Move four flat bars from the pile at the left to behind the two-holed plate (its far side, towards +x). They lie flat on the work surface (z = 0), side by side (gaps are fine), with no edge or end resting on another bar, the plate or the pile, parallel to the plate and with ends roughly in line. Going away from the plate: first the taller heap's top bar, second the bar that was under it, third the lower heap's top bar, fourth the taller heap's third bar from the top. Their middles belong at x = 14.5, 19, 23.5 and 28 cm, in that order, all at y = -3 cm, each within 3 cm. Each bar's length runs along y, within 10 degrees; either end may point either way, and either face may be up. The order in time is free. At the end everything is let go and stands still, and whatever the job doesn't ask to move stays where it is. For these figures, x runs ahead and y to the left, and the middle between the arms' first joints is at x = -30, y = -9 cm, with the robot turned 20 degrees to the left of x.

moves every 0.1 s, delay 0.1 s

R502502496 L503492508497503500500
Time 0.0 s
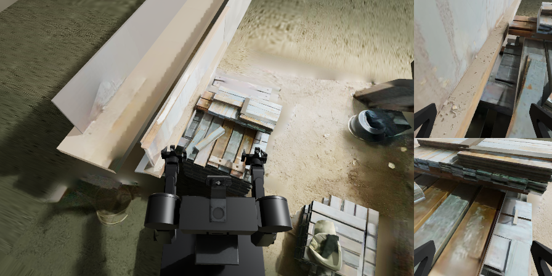C560 R572801402502536593600501498099e581800281 L455799404501532595600503498099e443799286

R505505493 L508485515494506500500
R511506488 L515479522494511501500
R516507482 L522483520492514501500
R525503480 L529492518490514503500
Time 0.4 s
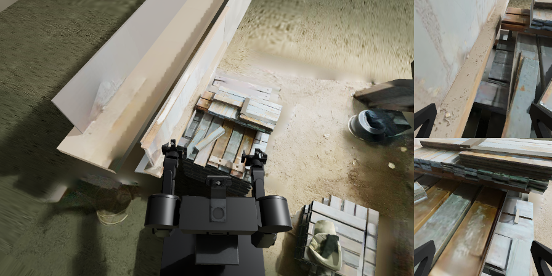C560 R574803399501536593600502498099e582799278 L460794410512544589599501486099e441799295

R528498481 L533496519490513503500
R523497485 L528499516493510501500
R523497486 L526500515494508502495
R522495486 L532503515491510503495
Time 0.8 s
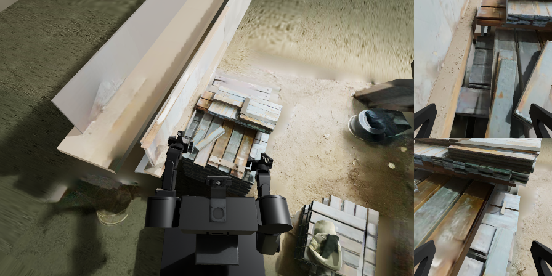C560 R580802393501536593600502498099e587797271 L470793416521555581596502473097e439796309

R527495484 L536500518491511503500
R525494485 L538496520493511502494
R523493487 L539499518492511502494
R522492488 L537503516491510503500
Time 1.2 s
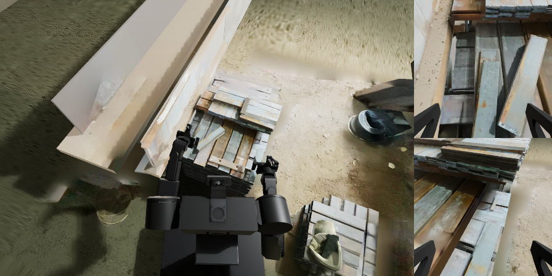C560 R587801389501536593600502498099e591795267 L481793422528564571592502461090e442793320

R520493490 L538501517492511503494
R518494491 L538502517491512504494
R515495493 L534502516492510504500
R513495495 L533505516491512505494
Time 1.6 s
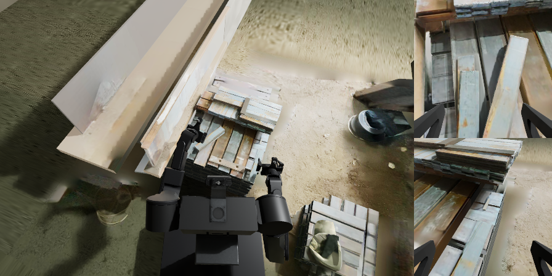C560 R593798385502535594600502498099e595793264 L495793430534574558585502448082e447787336

R511496496 L535510514488515507494
R507497497 L526520508489513508494
R506498497 L518525500491511506500
R505499497 L511532493491509506500e497491510
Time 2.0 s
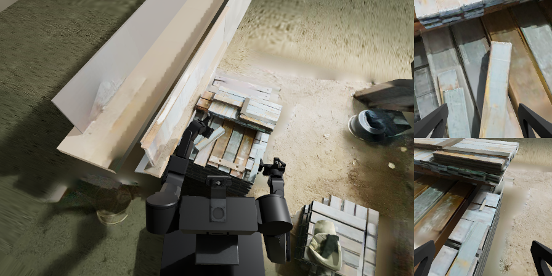C560 R595797385502535594600502497099e596792263 L505796434536582544575501434074e450780347

R505499497 L507522495494505504500e496492508
R505500497 L503512499498504504500
R505500497 L497510500499503503500
R504499498 L496512500498503503500
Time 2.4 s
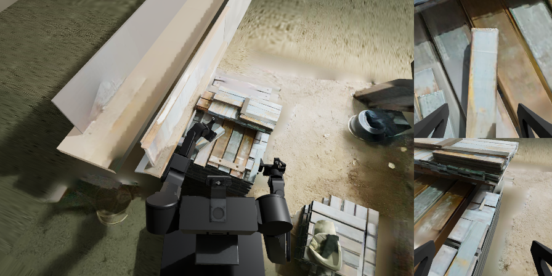C560 R596797384502536593600501497099e596792263 L509805431536587535570499429073e450778349

R502499499 L498512498498502503500
L499509499
L500507500
L499509500
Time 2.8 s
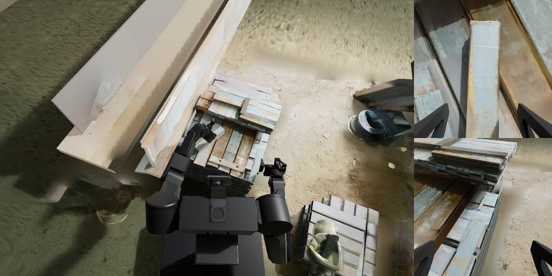C560 R596797384502536593600501497099e597791262 L509808431536587533569499428073e450778350

L498509499e495497502
L499507498e494497502
L497506499
L497502501
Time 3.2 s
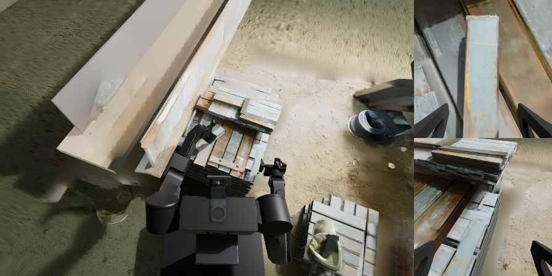C560 R596797384502536593600501497099e597791262 L509811431535588533568500427073e449777350

L498501501
L498501501
L498501501
L498500501
L498500501
L498500501
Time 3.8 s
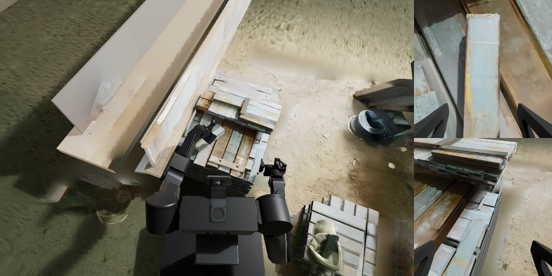C560 R596797384502536593600501497099e597791262 L509811431535588532568500427073e449777350

hold
hold
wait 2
L500503500
L500506500
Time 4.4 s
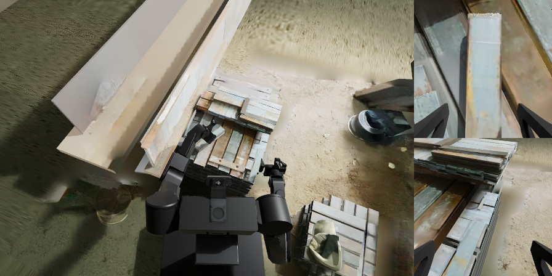C560 R596797384502536593600501497099e597791262 L509811431535588532568500427073e449777350

L499509499
L498507498
L499508498
L499509498
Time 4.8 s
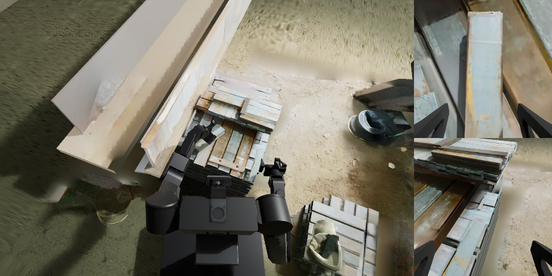C560 R596797384502536593600501497099e597791262 L509812431535588533569500427073e449777350

L499509498
L500506498
L500505498
L500504497
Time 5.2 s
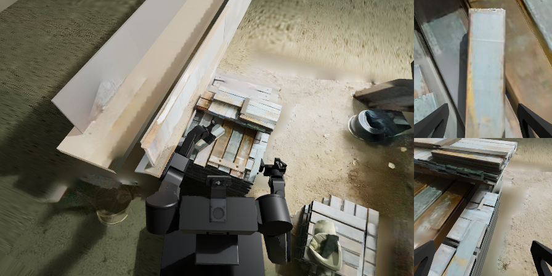C560 R596797384502536593600501497099e597791262 L508814431535588533569500427073e449777350

L500504497
L500503498
L500503498
L501503498
L500503498
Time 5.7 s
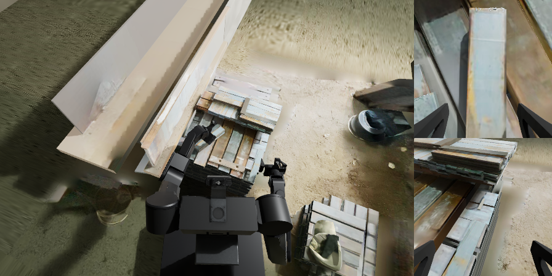C560 R596797384502536593600501497099e597791262 L508814432535588533569500427073e449777350

L501502498
L501501498
L501500499
hold
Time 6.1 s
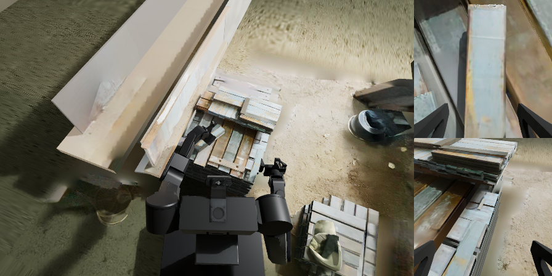C560 R596797384502536593600501497099e597791262 L508815431534588532569500427073e449777350

hold
hold
L501500500500501499460
L501500500500501499460
L500499500500500500470
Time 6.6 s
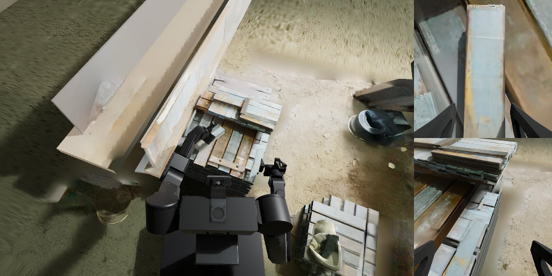C560 R596797384502536593600501497099e597791262 L508815431535588532568500427042e449777350

L499500501500500500487
L500499500500500500487
L499499501500500500487
L500495501
L499491502
L499482503
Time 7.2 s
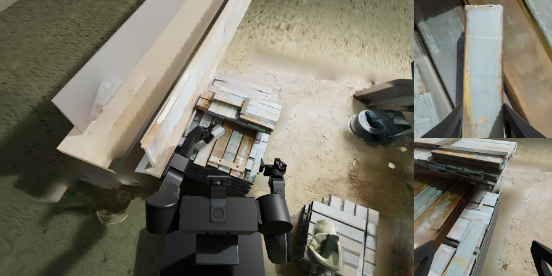C560 R596797384502536593600501497099e597791262 L508815430534588532568500427042e449777350

L500475504
L504473505503504499490
L507471507504508497490
L511475501504514498490
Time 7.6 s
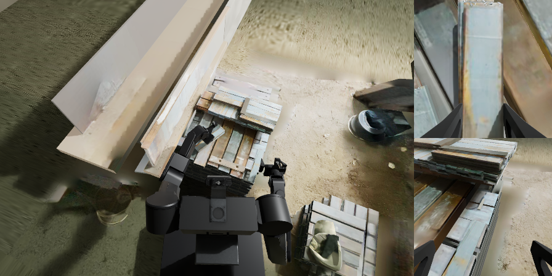C560 R596797384502536593600501497099e597791262 L509813428535590526564497423042e448777350

L514482496505518499490
L520489488503519499490
L524492483502519499490
L528488483503518499490
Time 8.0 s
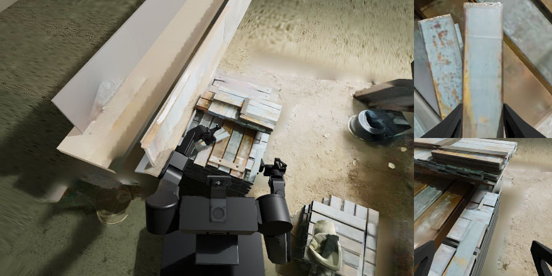C560 R596797384502536593600501497099e597791262 L514811422541589518544498410042e447775352

L530485483503518498490
L526482491503513498490e504489512
L529481491503513497490e506488513
L530481487504516498490
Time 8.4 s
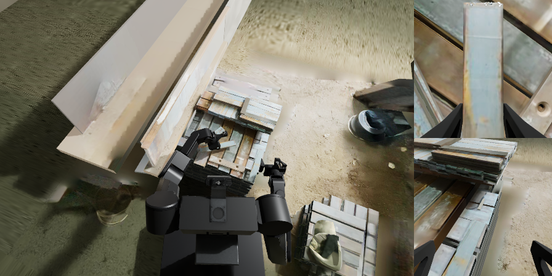C560 R596797384502536593600501497099e597791262 L522812413544590508523497403042e449773354

L525484490503512498490
L531484487502514497490
L533483484502518497490
L525484493503512498490e510484515
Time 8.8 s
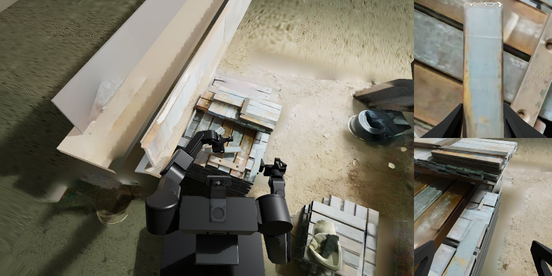C560 R596797384502536593600501497099e597791262 L531811404545589497499497400042e452771357

L524488495502513498490e511481517
L520494494503517499490
L520501494502516499490
L518504492501514499490
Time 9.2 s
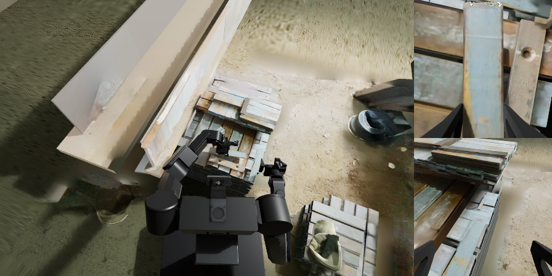C560 R596797384502536593600501497099e597791262 L537812400545589490481498402042e456766361

L512504495501510499490
L508501499501507499490
L508498501501505498490
L510495502502504498490e504486510
